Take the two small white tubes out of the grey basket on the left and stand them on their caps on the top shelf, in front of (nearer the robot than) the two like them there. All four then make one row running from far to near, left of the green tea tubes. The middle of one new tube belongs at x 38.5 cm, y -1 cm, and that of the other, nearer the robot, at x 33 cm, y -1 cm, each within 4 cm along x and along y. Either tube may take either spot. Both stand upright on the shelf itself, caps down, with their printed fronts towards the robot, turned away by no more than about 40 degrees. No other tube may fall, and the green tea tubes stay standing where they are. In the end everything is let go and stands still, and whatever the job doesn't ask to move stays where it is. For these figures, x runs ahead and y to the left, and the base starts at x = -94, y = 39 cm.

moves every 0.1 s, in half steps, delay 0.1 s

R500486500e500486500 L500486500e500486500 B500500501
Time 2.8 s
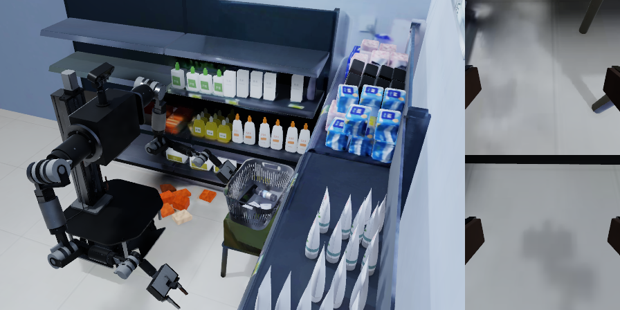C534 R445916563567570475465500406074e314875606 L515925786570567474464502407074e386877842 E500523

R500472500e500472500 L500472500e500472500
R500464500e500464500 L500466500e500464500
R500464500e500464500 L500466500e500464500
R500466500e500466500 L500464500e500466500
R500466500e500466500 L500464500e500466500
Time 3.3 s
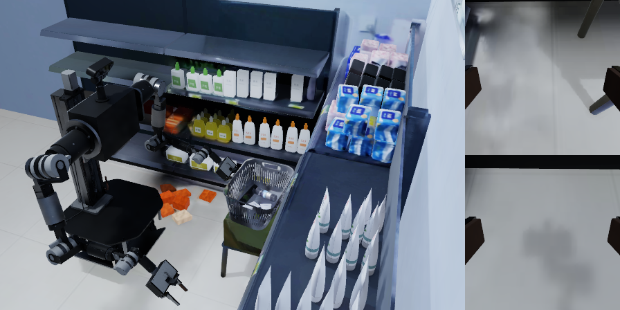C534 R445909563567570475465500406074e314868606 L515918786570567474464502407074e386870842 E500523

R500464500e500466500 L500466500e500466500
R500464500e500464500 L501466502e500464500
R500466500e500464500 L501464502e500464500
R500466500e500464500 L500464500e500464500
R500466500e500466500 L500466500e500466500
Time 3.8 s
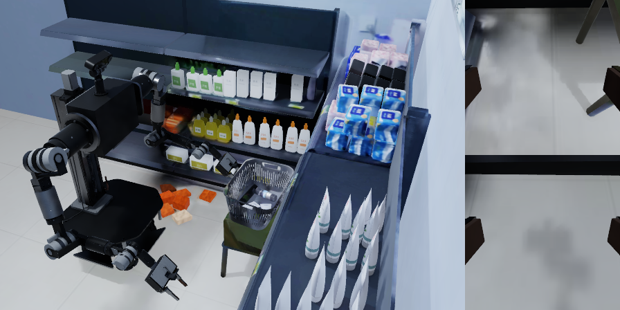C534 R445900563567570475465500406074e314859606 L515910787570567474464501407074e386862842 E500523

R500464500e500466500 L500466500e500466500
R500464500e500466500 L500464500e500466500
R500464500e500464500 L500464500e500464500
R500466500e500464500 L500466500e500464500
R500466500e500464500 L500466500e500464500
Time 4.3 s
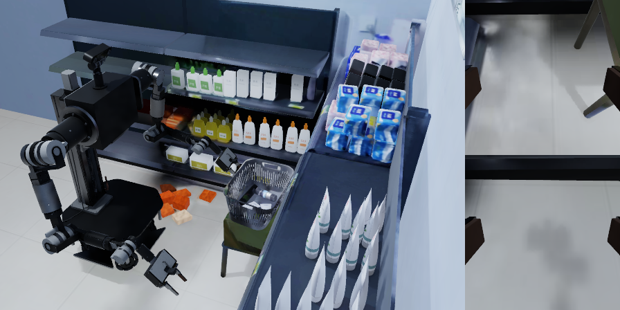C534 R445892563567570475466500406074e314851606 L515901786570567474464502407074e386853842 E500523

R500464500e500466500 L500464500e500466500
R500464500e500466500 L500464500e500466500
R500466500e500466500 L500466500e500466500
R500466500e500464500 L500466500e500464500
R500464500e500464500 L500466500e500464500
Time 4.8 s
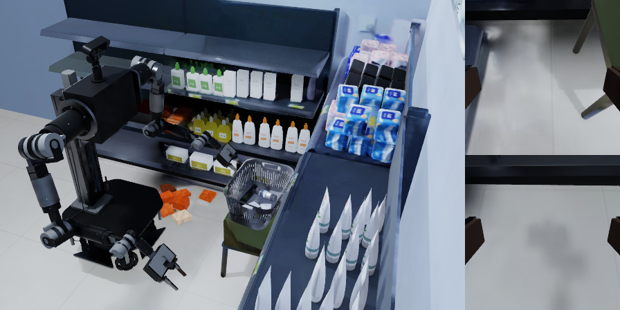C534 R445883563567570475466500406074e314842606 L515892786570567474464502407074e386844842 E500523

R500464500e500464500 L500464500e500464500
R500466500e500466500 L500464500e500466500
R500466500e500466500 L500464500e500466500
R500464500e500466500 L500466500e500466500
R500464500e500464500 L500466500e500464500
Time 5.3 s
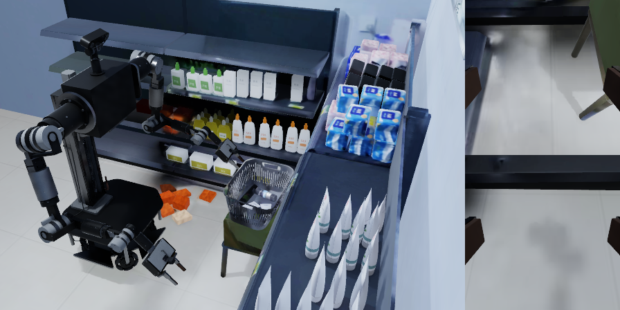C534 R445874563567570475466500406074e314834606 L515883786570567474464502407074e386836842 E500523

R500466500e500464500 L500464500e500464500
R500478500e500478500 L501478502e500478500
R500492500e500492500 L501492502e500492500
Re500498500 Le500498500
Re500498500 Le500498500
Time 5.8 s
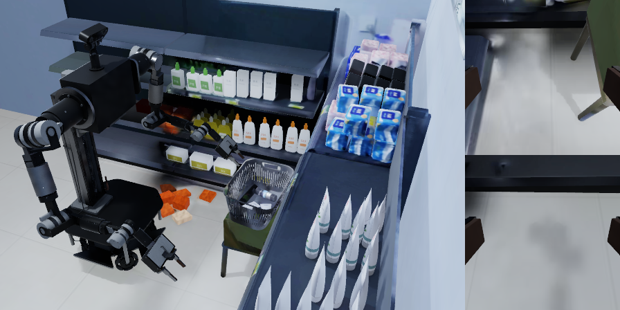C534 R445869563567570475465500406074e314828605 L515878787570567474464502407074e385830842 E500523

Re500498500 Le500498500
Re500498500 Le500498500
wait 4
R494490500499496503500 L483504494501502504500
R488482502498492507500 L466508489503504507500
R481472505498488511500 L445512485506504510500
R475462507499486513500 L431518482508506514500
R469452508498482516500 L413522473509510518500
R463444510495478519500 L397526471510510522500
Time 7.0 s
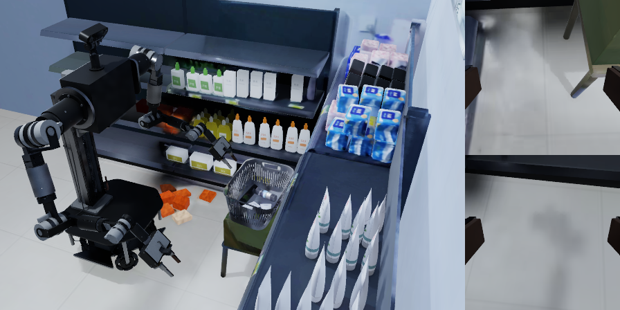C534 R439862565562576482476496403074e314827599 L501882783561575475460503409074e381831841 E500523

R463442510495478519500 L394526470510510522500
R465442509496478519500 L394526470510510522500
R465442509496478519500 L394526470510510522500
R465442509495478519500 L396524469510510522500
R465442509495476519500 L396524469510510522500
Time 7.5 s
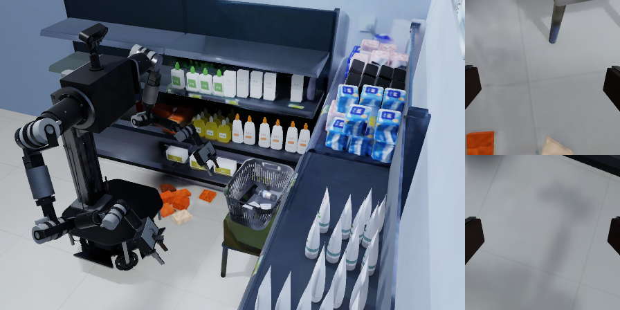C534 R428847569548587491499490400074e319822587 L471889775541589479450503413074e371831838 E500523

R465442509496476519500 L394526470510510522500
R469448508498482516500 L408522473509508518500
R474456506496484512500 L422518476506508515500
R481466505497486510500 L440514482505506513500
R486474503498490507500 L454510487505504509500
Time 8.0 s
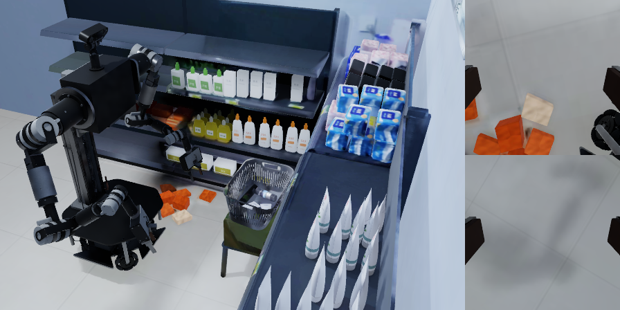C534 R418834572534594496519489402074e326815577 L447895768523596485443500418074e364830833 E500523

R492482501498494505500 L470508490502502506500e504500505
R494490502499496503500 L481506495502502506500e511502511
R498494501 L493502498
hold
hold
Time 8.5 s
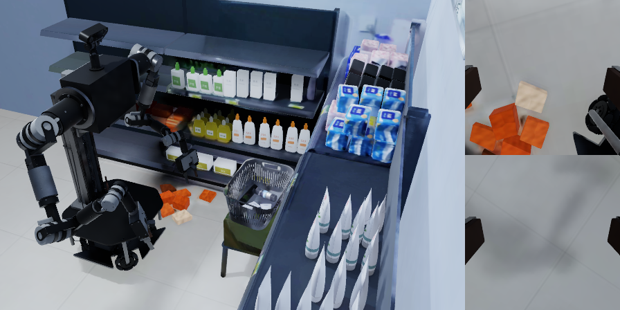C534 R416831572531595497524489403074e329813575 L440897766518598487441500419074e364830832 E500523

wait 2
B505499505
B510498510
B515497513
B519496516
B520496517
B521495518
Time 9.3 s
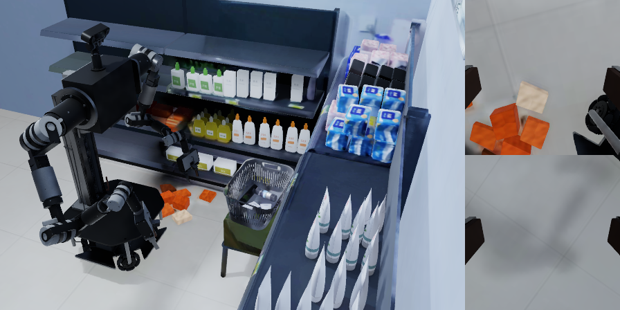C534 R423831573531595497526489404074e335813574 L442897767518598487443500418074e365830832 E500523

B521495518
B521495518
B521495518
B521495518
B520495518
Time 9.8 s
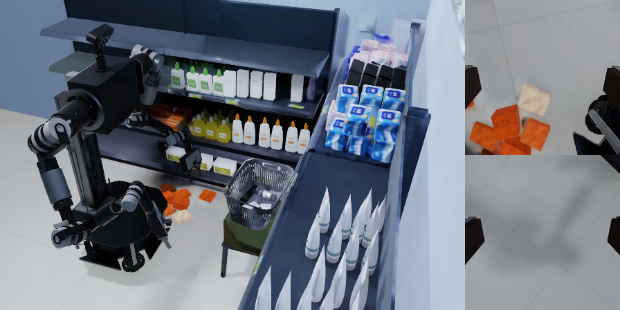C534 R435831574531595499530489405074e347813571 L446897769519598488446500416074e366830830 E500523

B520495518
B520495518
B520495518
B521495518
B521495518
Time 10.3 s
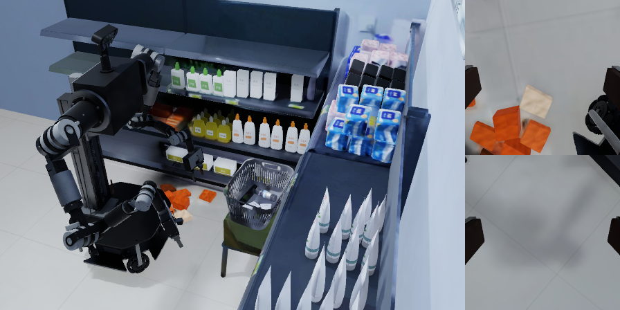C534 R446831575531595500534489406074e359813569 L450897771519598489450500414074e368830829 E500523

B521495518
B521495518
B521495518
B520494518
B520494518
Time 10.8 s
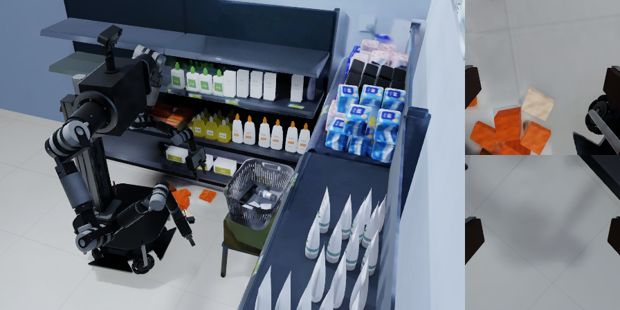C534 R458831577531595501538489408074e371813567 L454897773519598490453500412074e369830827 E500523

B520494518
B520495518
B521495518
B521495518
B521495518
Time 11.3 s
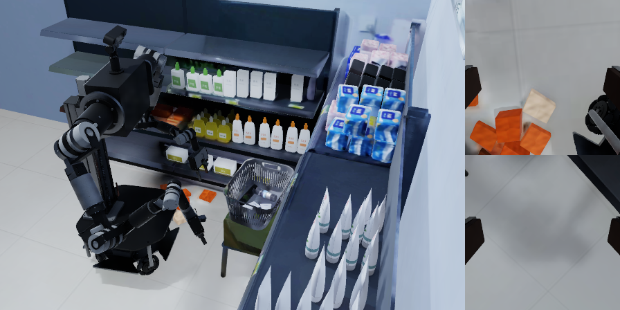C534 R470831579531595503541489410074e383813566 L458897775520598490457500410074e371830826 E500523

B521495518
B520495518
B520495518
B520495518
B520495518
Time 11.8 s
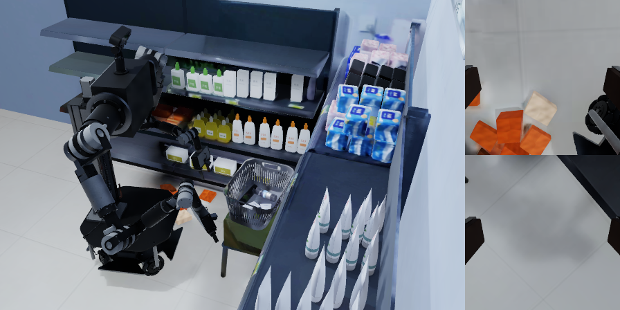C534 R482831582531595504545489411074e396813565 L461897777520598491461500408074e372830824 E500523

B521495518
B521495518
B521495518
B521495518
B520495518
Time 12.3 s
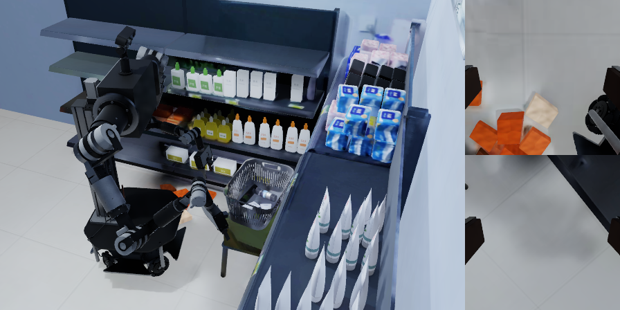C534 R493831585531595505549489413074e408813565 L465897779521598492465500407074e374830823 E500523

B520496518
B520496518
B521496518
B521497518
B521497518
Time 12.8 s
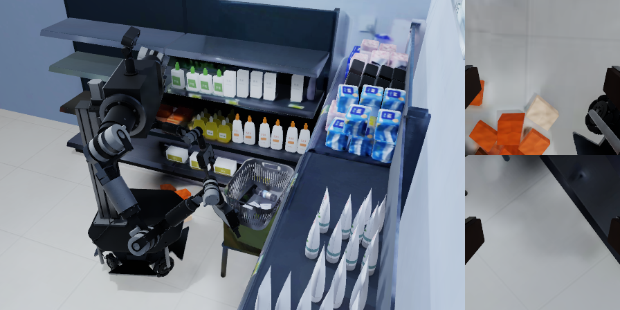C534 R504831589531595506552489415074e420813565 L468897781521598493468500405074e376830821 E500523

B521497518
B521497518
B521497518
B521497518
B521497518
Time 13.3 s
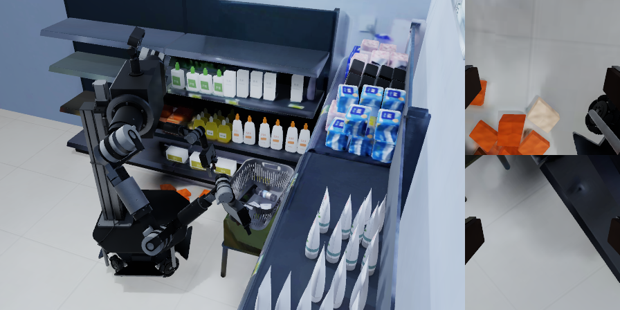C534 R515831593530595508555489418074e432813565 L471897783521598494472500404074e377830820 E500523

B521497518
B521497517
B521497518
B521497518
B521497518
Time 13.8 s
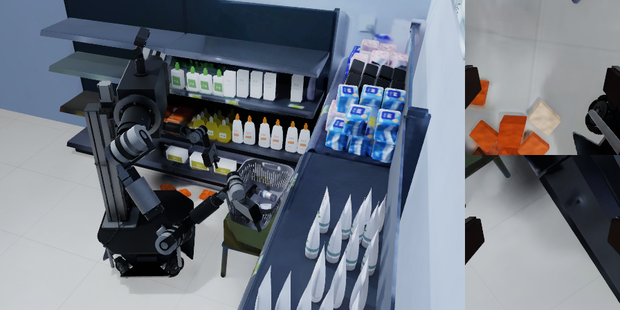C534 R526831597530595509559489420074e444813567 L475897786521598495476500403074e379830818 E500523

B521497518
B521497518
B521497518
B521497518
B517497513
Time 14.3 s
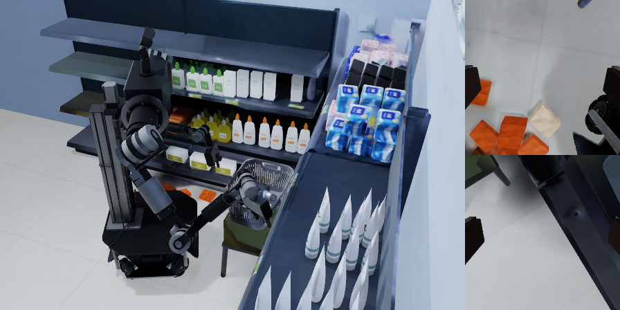C534 R537831602530595510562489422074e456813568 L478897789522598495480500402074e381830817 E500523

B512498508
B507499505
hold
hold
hold
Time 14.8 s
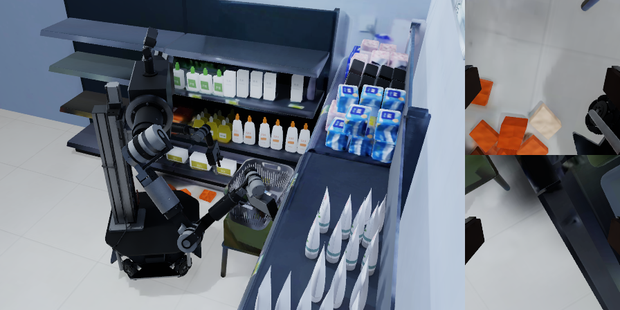C534 R542831605529595511564489424074e462813569 L479897790522598496482500402074e382830817 E498524

hold
hold
E365582
E365582
E410536
E476505
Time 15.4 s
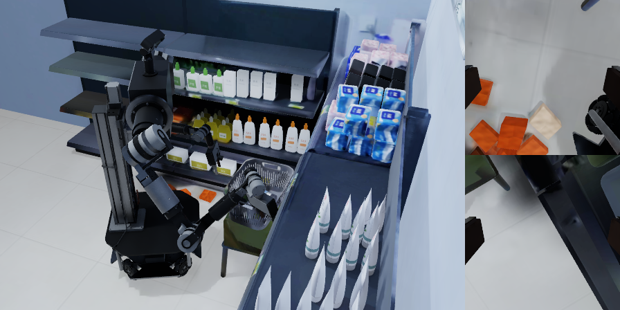C534 R542831605529595511564489424074e462813570 L479897790522598496482500402074e382830817 E478538

hold
hold
R497498519499500503500
R493496535498500505500
R492492559497500508500
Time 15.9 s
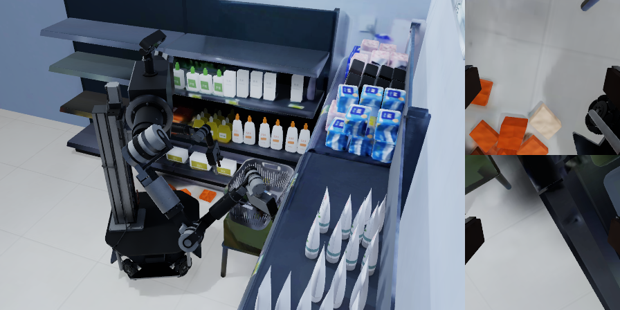C534 R542831607528596510564489424074e464813572 L479897790522598496482500402074e382830817 E473539

R490492577496502510500
R488490598494502513500
R483488613495500515500
R483490617494500513500
R483494617493502514500
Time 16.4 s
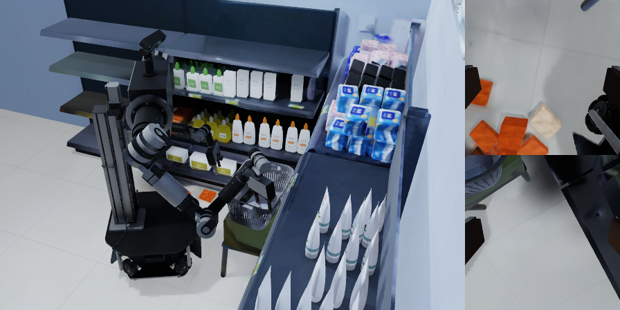C534 R537829632516599504564493423074e475811591 L479897790522598496482500402074e382830817 E473539

R483500617493502516500
R483504617493500516500
R481512618493500516500
R480520616493502516500
R480532610493502516500
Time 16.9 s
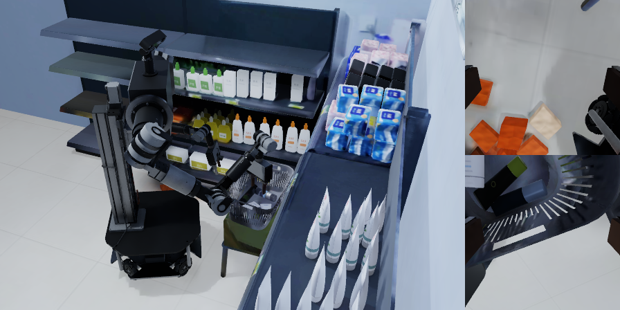C534 R532831664500600497563498422074e482805618 L479897790522598496482500402074e382830817 E473539

R481540607493500516500
R482554600495500515500
R483568591494502513500
R483582576494502511500
R485590564496500510500
